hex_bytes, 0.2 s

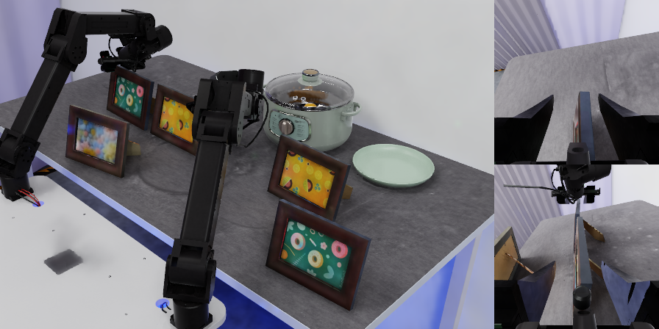R -119 641 1397, -73 25 63, 68 21 70, 61. L -389 641 1652, -65 56 52, 70 18 69, 61. Camera 772, 0 50 86, 100 -1 0

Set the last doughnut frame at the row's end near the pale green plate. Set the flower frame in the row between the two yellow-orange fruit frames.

85B7FB7947FB8027FA49D8457F87868027F98044DC
